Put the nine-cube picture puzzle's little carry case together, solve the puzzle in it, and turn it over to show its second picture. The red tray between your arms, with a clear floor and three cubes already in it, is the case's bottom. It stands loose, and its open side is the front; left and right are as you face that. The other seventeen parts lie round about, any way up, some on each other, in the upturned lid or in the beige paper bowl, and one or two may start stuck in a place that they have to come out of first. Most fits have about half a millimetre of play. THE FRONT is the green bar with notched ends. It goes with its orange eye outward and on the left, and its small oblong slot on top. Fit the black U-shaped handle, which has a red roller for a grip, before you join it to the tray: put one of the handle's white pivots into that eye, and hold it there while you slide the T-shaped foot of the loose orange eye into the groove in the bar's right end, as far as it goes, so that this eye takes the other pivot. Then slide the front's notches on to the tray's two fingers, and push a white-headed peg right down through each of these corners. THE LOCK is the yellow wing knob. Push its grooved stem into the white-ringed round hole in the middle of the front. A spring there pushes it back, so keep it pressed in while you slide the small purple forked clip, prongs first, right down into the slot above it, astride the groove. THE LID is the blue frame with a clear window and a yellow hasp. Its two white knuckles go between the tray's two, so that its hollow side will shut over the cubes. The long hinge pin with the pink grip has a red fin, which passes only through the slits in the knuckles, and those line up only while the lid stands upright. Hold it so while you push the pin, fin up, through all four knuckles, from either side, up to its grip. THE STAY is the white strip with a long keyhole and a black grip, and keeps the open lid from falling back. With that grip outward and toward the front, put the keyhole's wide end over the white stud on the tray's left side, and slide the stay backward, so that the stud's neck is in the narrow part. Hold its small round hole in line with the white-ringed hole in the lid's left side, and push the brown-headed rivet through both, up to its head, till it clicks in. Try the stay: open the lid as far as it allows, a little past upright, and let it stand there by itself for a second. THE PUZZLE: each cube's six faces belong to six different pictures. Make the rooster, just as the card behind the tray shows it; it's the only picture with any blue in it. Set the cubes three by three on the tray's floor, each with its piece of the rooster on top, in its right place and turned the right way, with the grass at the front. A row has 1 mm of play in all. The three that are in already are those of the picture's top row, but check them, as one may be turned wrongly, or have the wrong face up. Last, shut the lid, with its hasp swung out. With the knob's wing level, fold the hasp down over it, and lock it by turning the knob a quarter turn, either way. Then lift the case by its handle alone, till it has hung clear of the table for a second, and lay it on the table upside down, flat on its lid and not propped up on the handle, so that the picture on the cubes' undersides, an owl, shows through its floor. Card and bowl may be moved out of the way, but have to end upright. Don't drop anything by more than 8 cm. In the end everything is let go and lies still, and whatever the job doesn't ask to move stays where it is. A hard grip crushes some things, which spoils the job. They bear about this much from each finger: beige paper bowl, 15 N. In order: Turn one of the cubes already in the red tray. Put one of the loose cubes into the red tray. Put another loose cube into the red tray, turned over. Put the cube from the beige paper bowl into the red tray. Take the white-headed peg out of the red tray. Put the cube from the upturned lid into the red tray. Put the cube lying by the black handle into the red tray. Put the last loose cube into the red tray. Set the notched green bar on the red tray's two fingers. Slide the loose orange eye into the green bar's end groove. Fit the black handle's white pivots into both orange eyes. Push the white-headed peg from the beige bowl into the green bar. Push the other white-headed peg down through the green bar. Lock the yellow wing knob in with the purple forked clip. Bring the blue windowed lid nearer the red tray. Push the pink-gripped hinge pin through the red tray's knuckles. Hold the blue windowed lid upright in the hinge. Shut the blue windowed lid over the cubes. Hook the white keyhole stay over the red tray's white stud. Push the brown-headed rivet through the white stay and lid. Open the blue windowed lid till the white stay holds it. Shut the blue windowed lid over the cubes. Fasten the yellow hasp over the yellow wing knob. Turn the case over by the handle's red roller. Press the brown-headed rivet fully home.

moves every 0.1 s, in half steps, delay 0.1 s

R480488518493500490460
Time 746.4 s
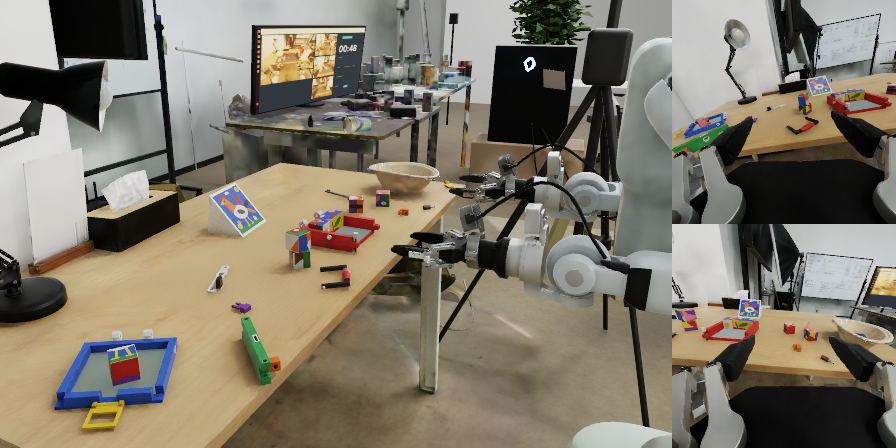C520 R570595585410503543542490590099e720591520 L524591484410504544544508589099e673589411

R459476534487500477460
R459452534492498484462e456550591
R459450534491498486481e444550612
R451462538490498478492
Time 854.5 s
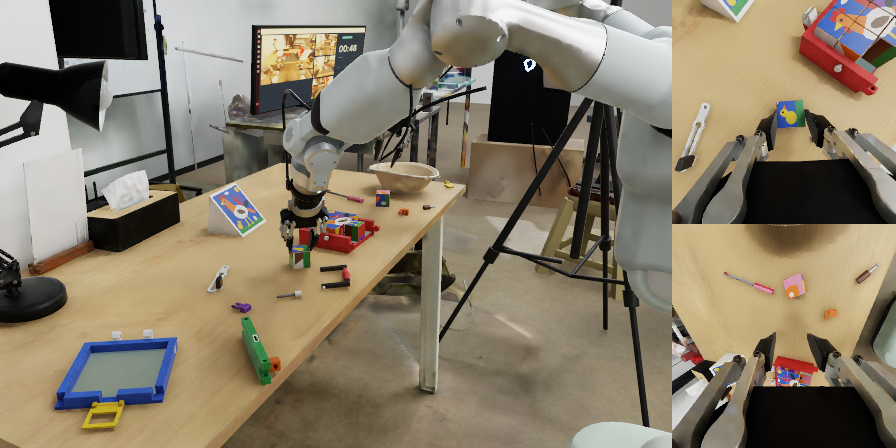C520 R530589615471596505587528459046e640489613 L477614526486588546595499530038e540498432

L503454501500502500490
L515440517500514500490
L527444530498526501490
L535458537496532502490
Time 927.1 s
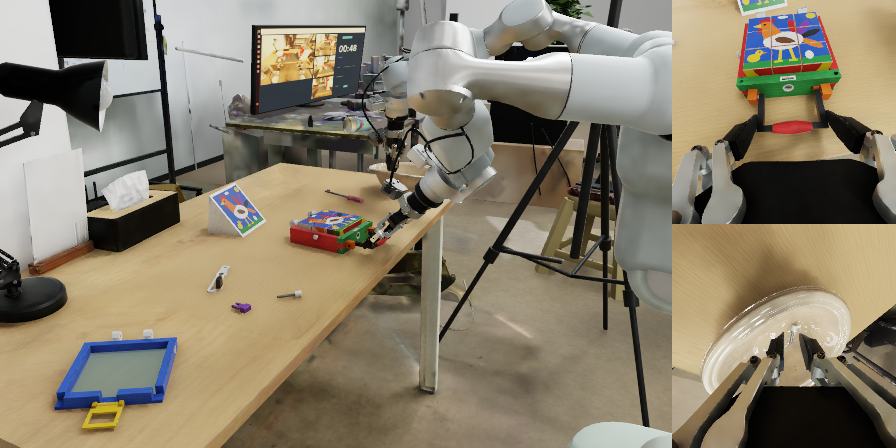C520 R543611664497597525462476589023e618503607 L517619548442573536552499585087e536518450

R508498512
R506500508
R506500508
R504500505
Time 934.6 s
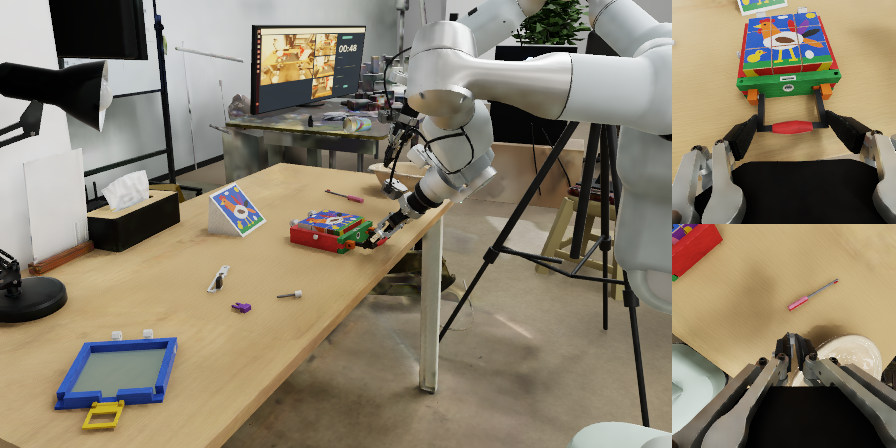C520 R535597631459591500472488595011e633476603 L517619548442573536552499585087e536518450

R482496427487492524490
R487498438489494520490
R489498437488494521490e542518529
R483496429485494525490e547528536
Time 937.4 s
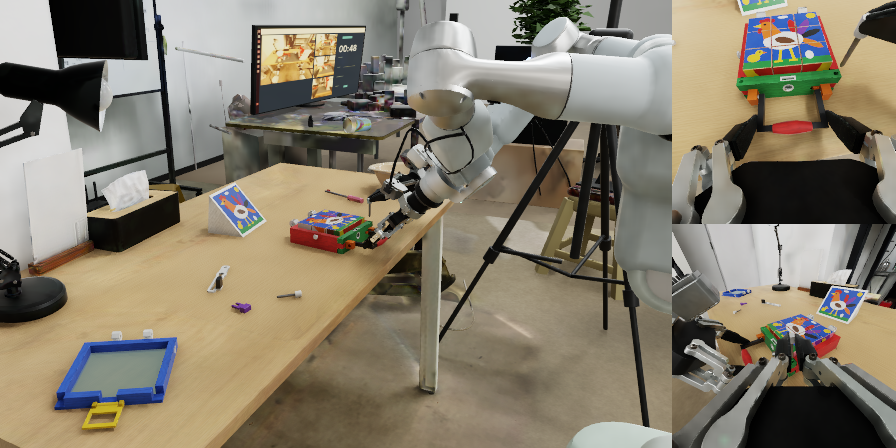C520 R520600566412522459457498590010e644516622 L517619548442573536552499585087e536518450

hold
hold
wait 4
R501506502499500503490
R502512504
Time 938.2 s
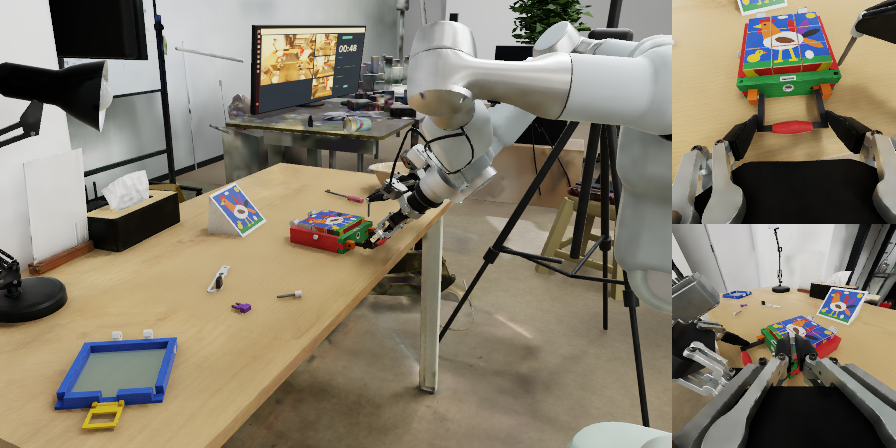C520 R519599566411521459457498590010e645519623 L517619548442573536552499585087e536518450

R501516506
R500512504498500501490e515532504
R500508500e516530506
R500504504
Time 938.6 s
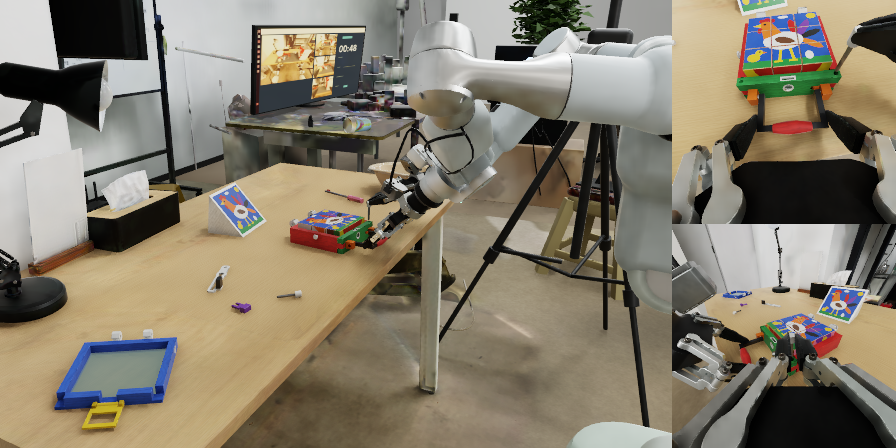C520 R520602567411520459457498590010e646522623 L517619548442573536552499585087e536518450

hold
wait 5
R499502498
R499504498
R501504497e512520503
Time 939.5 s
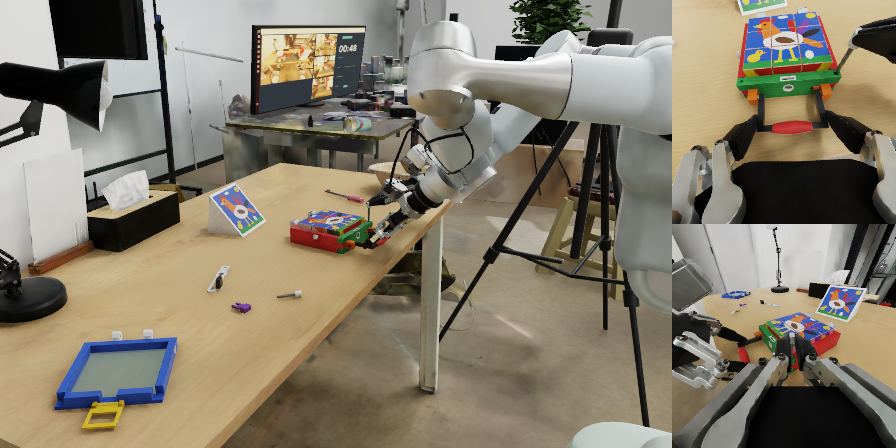C520 R520603567411520459458498591010e647524623 L517619548442573536552499585087e536518450

R500504500e517524503
R502504504
R501508502
R501512502
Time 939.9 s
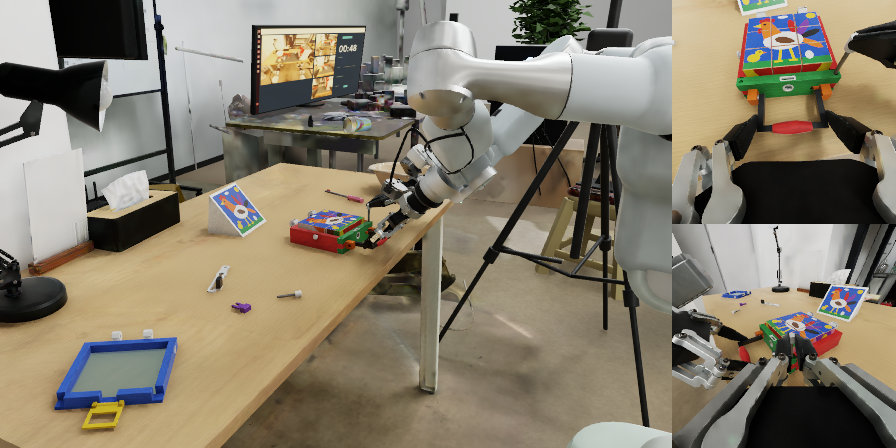C520 R520603567411520459458498591010e649527624 L517619548442573536552499585087e536518450

R501508502
Re507512501
Re507510501
hold
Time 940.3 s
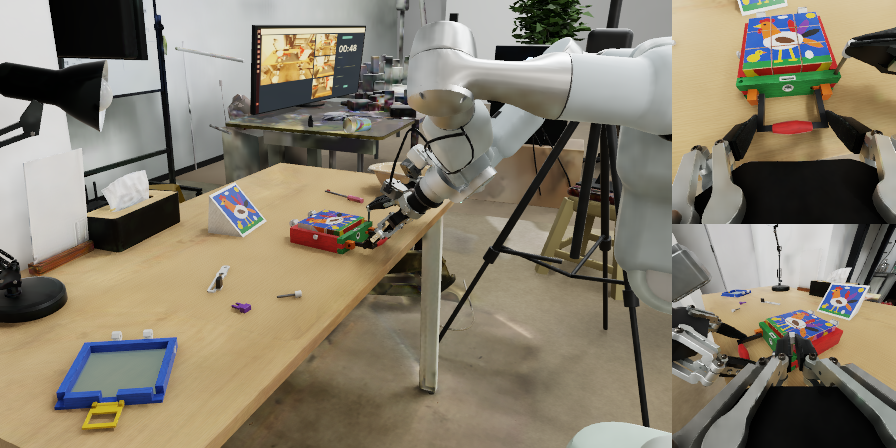C520 R520605567411520459458498591010e649528624 L517619548442573536552499585087e536518450

hold
hold
R499504503
R499508503
R498510501
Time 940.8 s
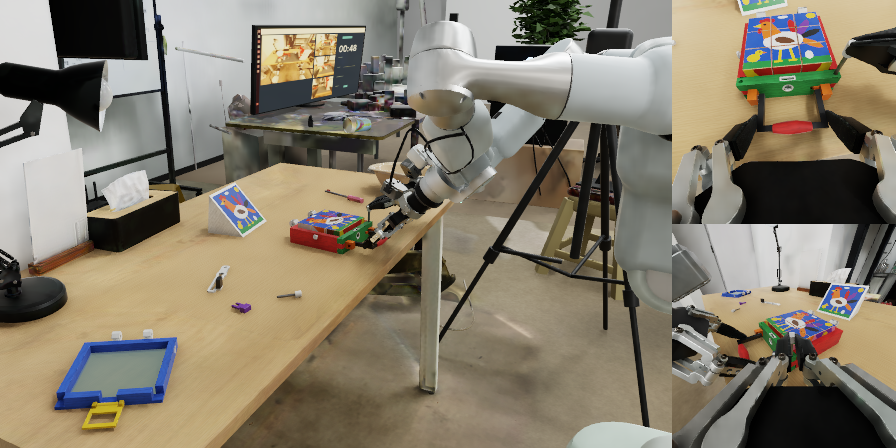C520 R520605567411520459457498590010e649529624 L517619548442573536552499585087e536518450

R498510501
R498508501e509520500
R498508501e512522501
R499512503
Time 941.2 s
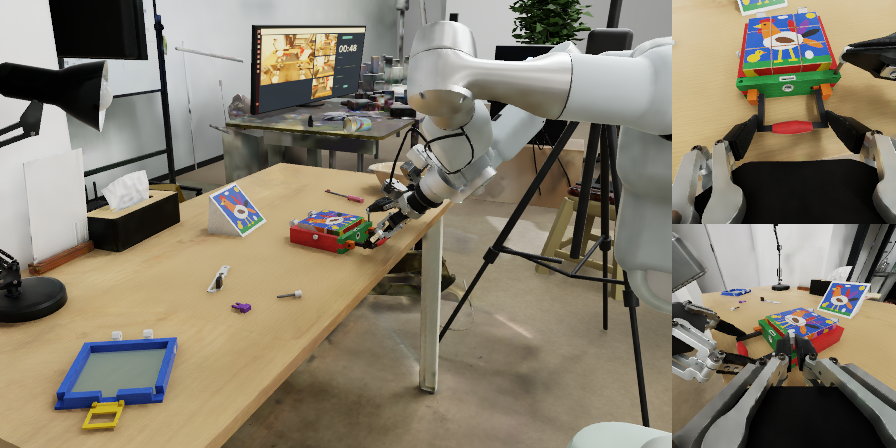C520 R520606567411520459458498591010e649531624 L517619548442573536552499585087e536518450

R501516502
R500516500
R500516500
R500516500e506520499
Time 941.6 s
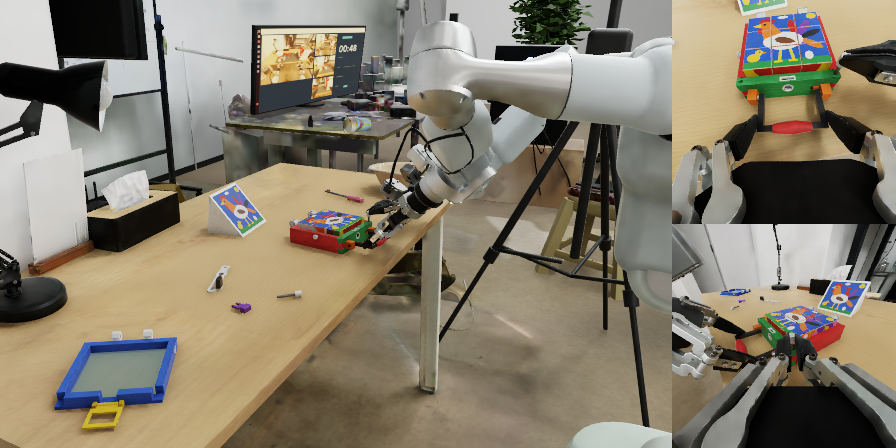C520 R520608567411520459458498591010e650533623 L517619548442573536552499585087e536518450

R500516500e508524498
R501518502
R501516502
R501516502
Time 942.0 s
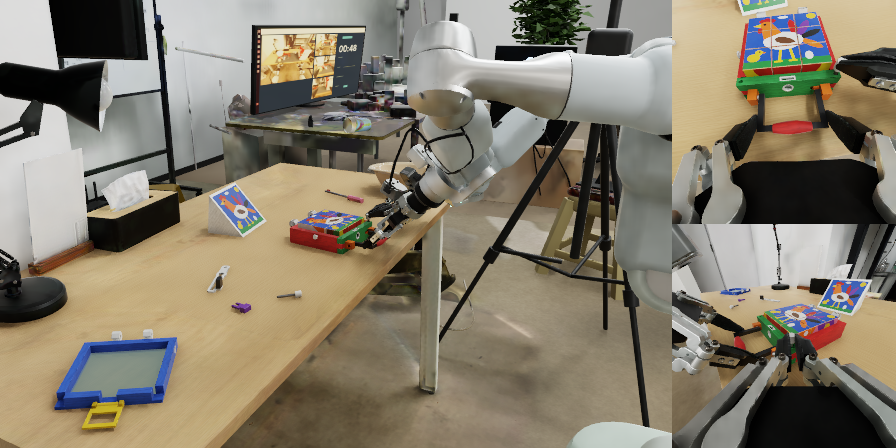C520 R519609567411519459458498591010e651535623 L517619548442573536552499585087e536518450

R501516502
R503516501
R503514501
R503514501
R503516501
R503516501
R503514501
R503514501
R503516501
R503514501
R503514501
R503514501
R503512501
R501510502504500494490
R501508502505500491490
R503506501503502492490
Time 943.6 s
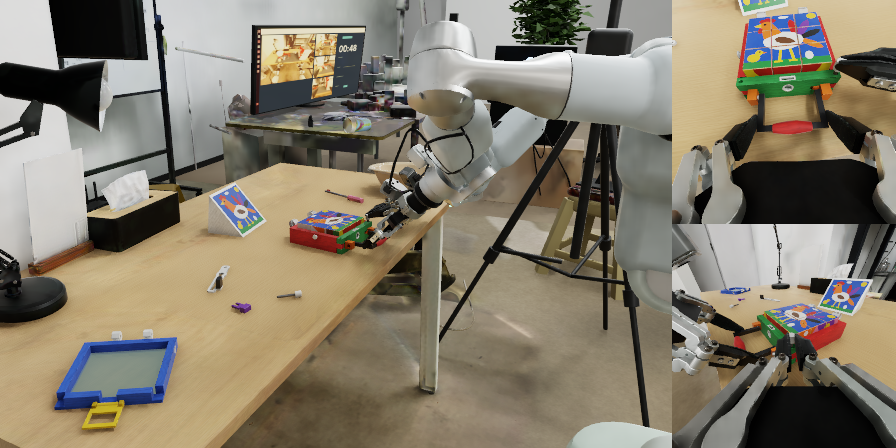C520 R519610567412521458457498590010e650535623 L517619548442573536552499586087e536518450

R503510503
R503514503
R503514503
R503514503
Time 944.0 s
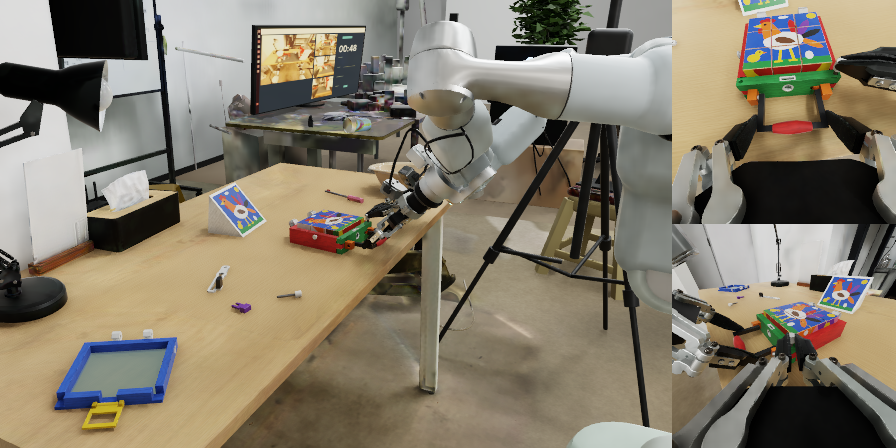C520 R519610567411522459458498591010e651534623 L517619548442573536552499586087e536518450

R503514503
R503514503
R503514503
R503514503
R503514503
R503514503
R503514503
R503514503
R503514503
R503514503
R503514503
R503514503 L502500499502500499514
R503514503 L502500499502500499512
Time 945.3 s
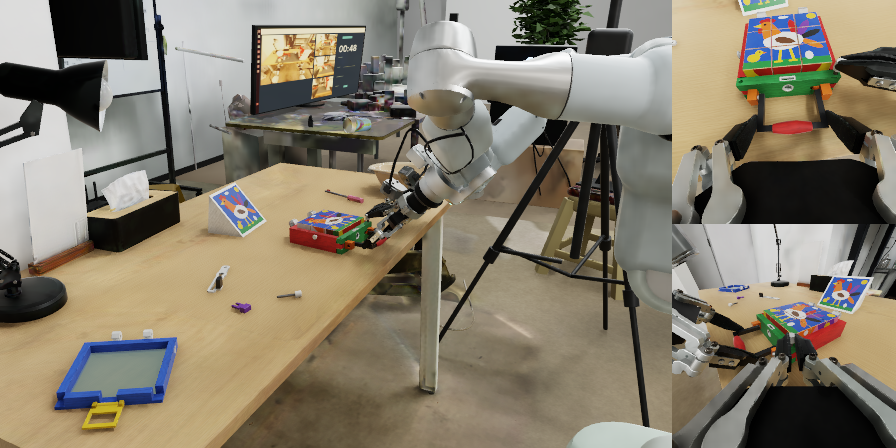C520 R519610567411522459458498591010e651535623 L517619548442573536552499585087e536518450

R503514503 L499500498500498500509
R503514501 L489500496
R503514501 L490502498
R504514500 L494502496
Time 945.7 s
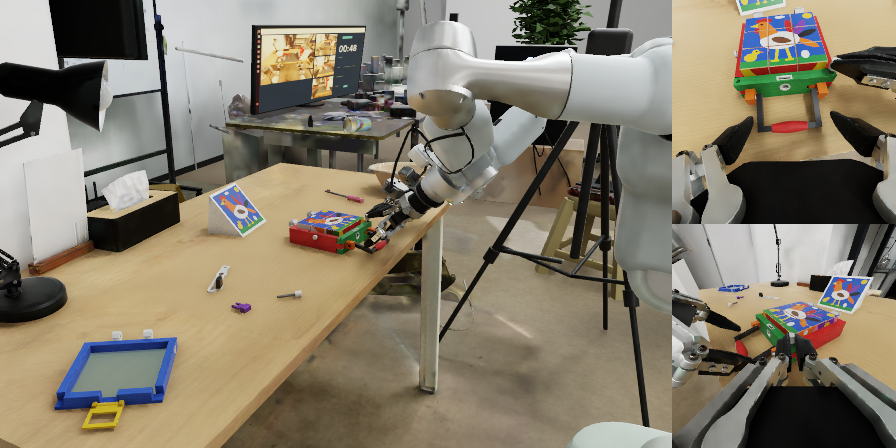C520 R519610567411522459458498591010e650535623 L518619548443573537552498585097e536518450

R504512500 L497502497
R504512500
R504512500
R505512502
R505512502500500500490
R504510500
R503508501
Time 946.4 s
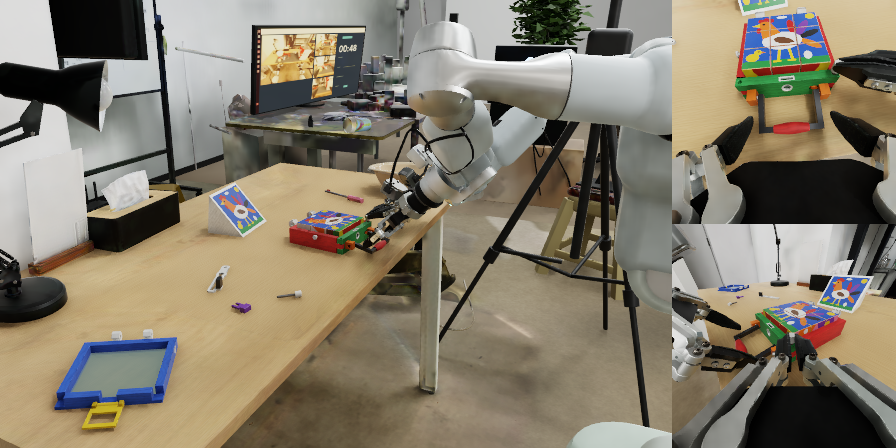C520 R519611567411522460458498591010e650535623 L517619548442573536552498586097e536518450

hold
hold
R500502500 L517480490
R500504500 L534458478
R500504500500500500514 L514462463503494497500
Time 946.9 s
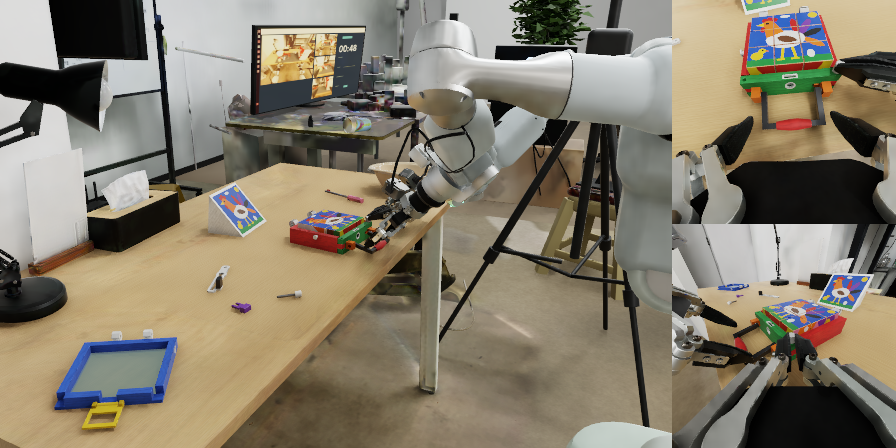C520 R519611567411522459458498591010e650535623 L520616545442573535551499586097e536517447

R502504499500500500510 L483482448506486495500
R500504500500500500508 L466494441506480495500e499516430
R515492509 L468496440506480495460e501522431
R532488516e545504508 L471496441508480494460
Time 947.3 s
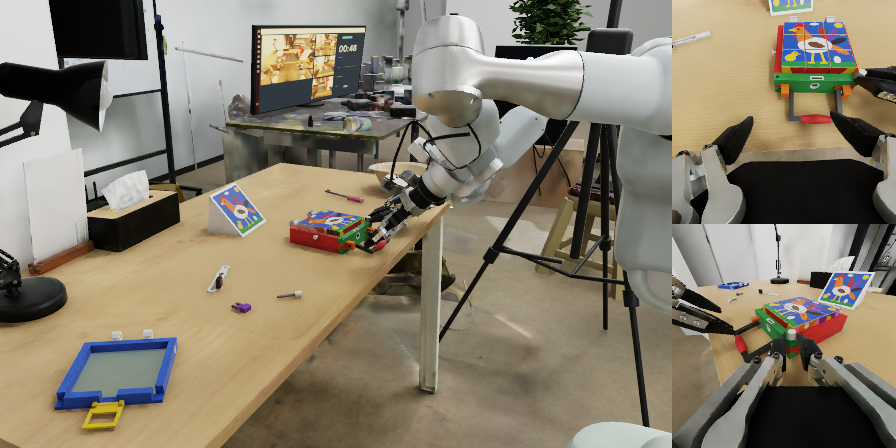C520 R521613567412523459458498591019e652535624 L515614533441574531539493592088e536517436

R542482520e559502508 L468496440508480494460
R519474509 L481498464505488496460
R502478499 L480496467505488497461
R496480495 L472496453507484497473
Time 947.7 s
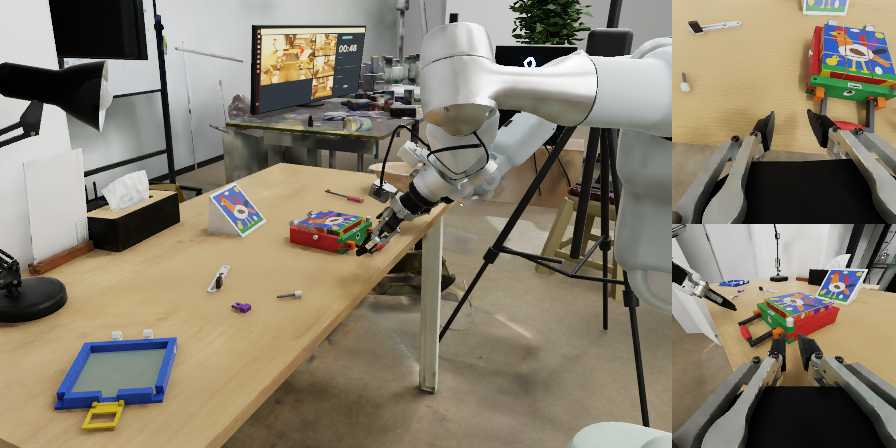C520 R527613571412524460458498591020e658535625 L510613523439575527528489595029e537519425

R495482498 L463498440506480495488e516520433
R495482498 L480498465505488496500e511520457
R496486500 L481496464505488497500
R497492499 L471494452507484497500
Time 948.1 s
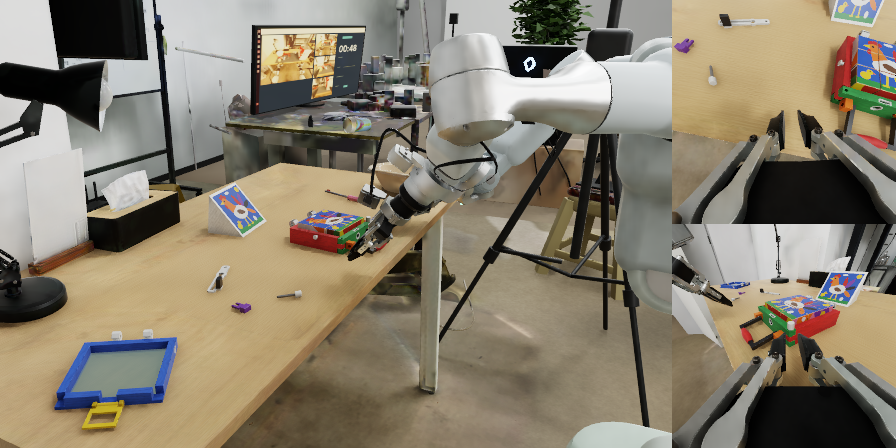C520 R526611570411523459458498591020e659535625 L504613512438576522516484597018e540521416

R498494501 L463496440507480497500
R500498500 L478496466506488499500
L478496466506488499500e513516466
L469496452506482499500
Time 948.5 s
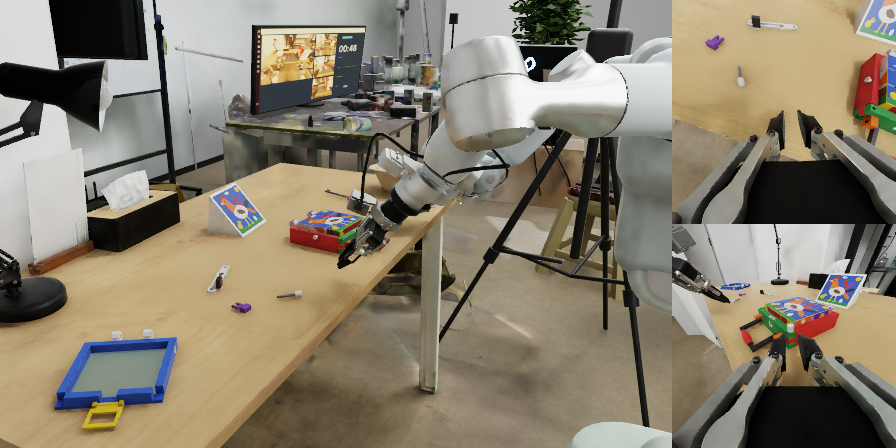C520 R526610570411522459458498591020e659536625 L499613502437576519505480598018e543522408

Re506510499 L464496442505480497500
Re508512498 L477496464505488497500
L479496472504490500500
L481496473504490500500
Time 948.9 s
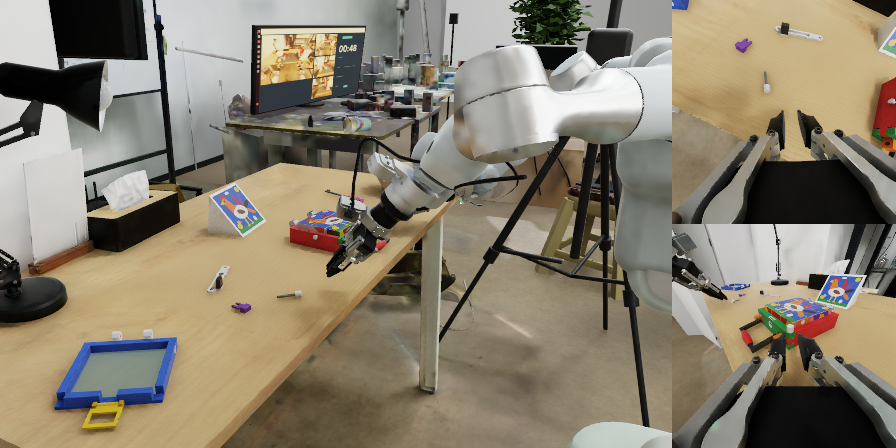C520 R526610570411522460458498591020e660536625 L494613493437576514494477597018e546524401

L480496472504490500500e513512476
L484496479504492500500e512514479
L488498484504494498500
L490498487502494499500
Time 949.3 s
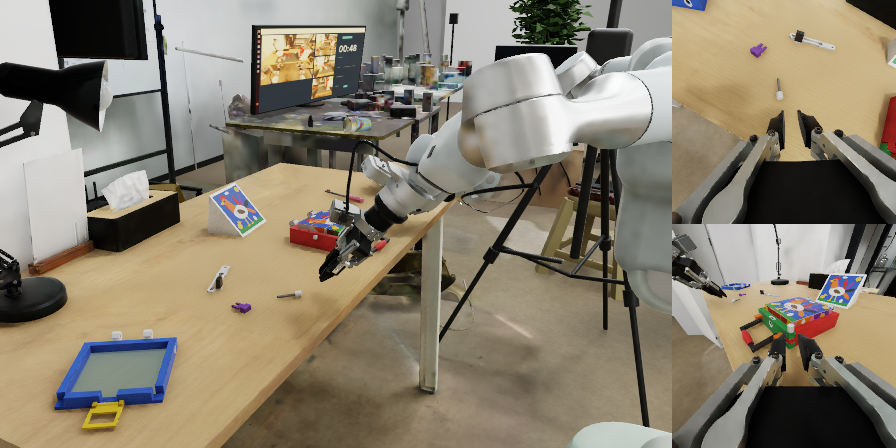C520 R526611570411522459458498591020e660536624 L491614487437576512487475596018e548525397

L491496489
L492496488503496501500
L491496489
L491498491502496499500
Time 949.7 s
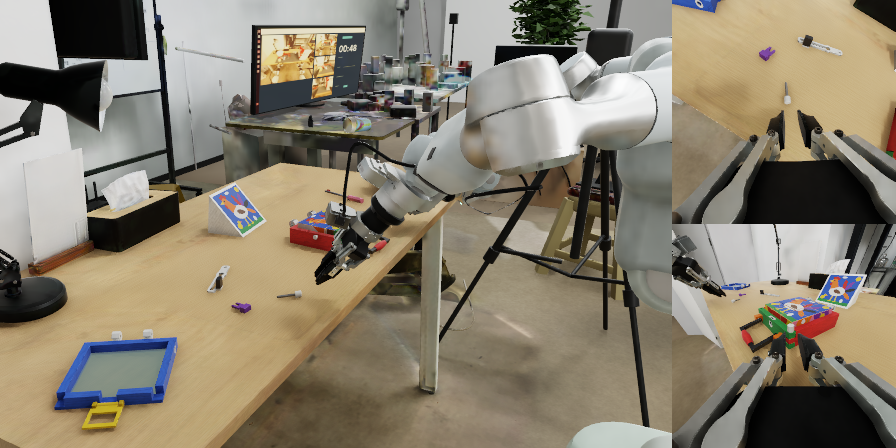C520 R526610570411522459458498591020e660537624 L489613485436576510484474595018e549525396

L494498496
L496496500
L499496503
hold
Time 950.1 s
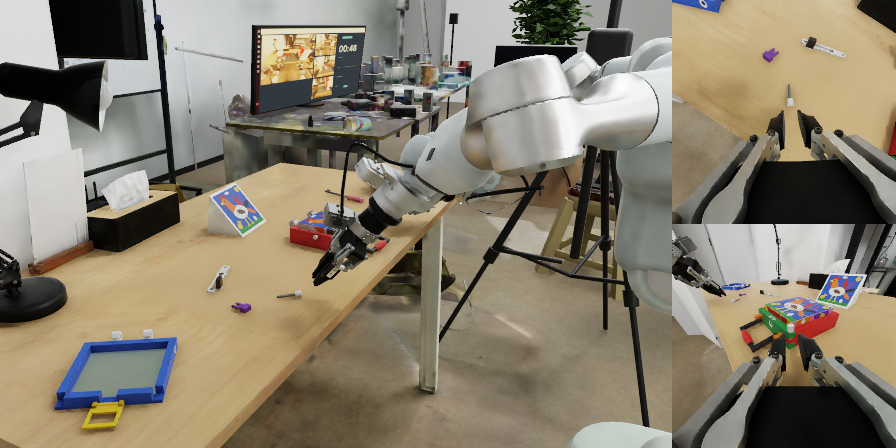C520 R526610570411522459458498591020e660537624 L489613484436576510483474595018e548525397

L499496503
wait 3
L500498504487502500519
L497498508471504498519
L492496512465506496514
L490498507465504496500
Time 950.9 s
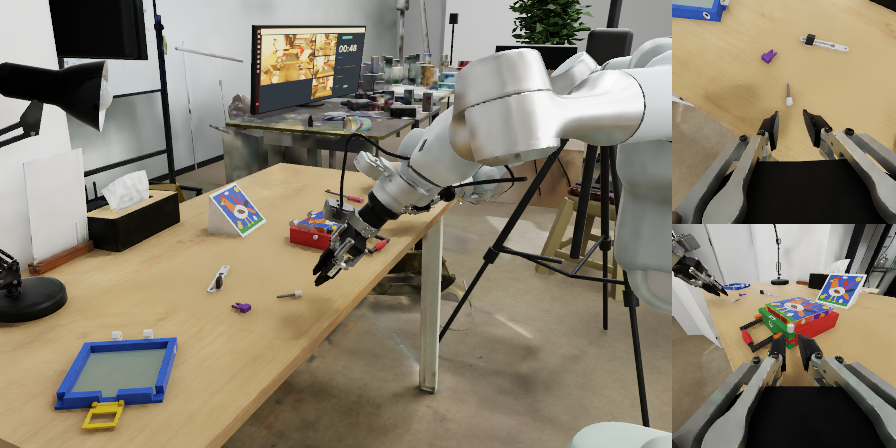C520 R526610570411522459458498591020e660537624 L489613485438579498485490598035e545524404

L491498504479502498500
L496500502
L497502495
L498502496
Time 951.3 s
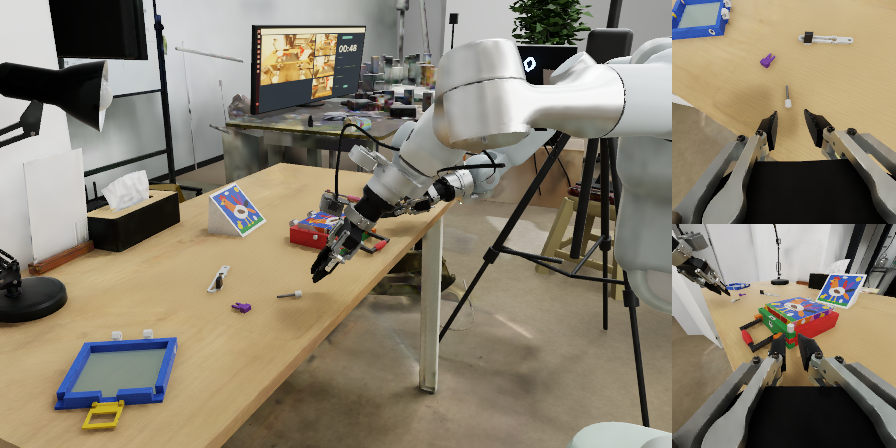C520 R526610570411522459458498591020e660537624 L488612486439579492486499599036e541522411

hold
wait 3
R483488482508486498540 L481522498
R466478465516472497540 L463544497
R449468460520468500540 L465546492
